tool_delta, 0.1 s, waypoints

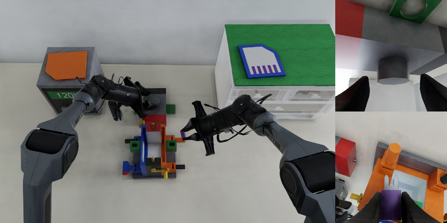R 61 761 364, -65 76 4, 22 24 -95, 20. L -61 792 512, 65 71 28, -39 0 92, 55. Camera 865, 0 86 51, 100 0 0

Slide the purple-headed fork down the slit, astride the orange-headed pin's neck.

R486486512499479525480 L500501500501500500501
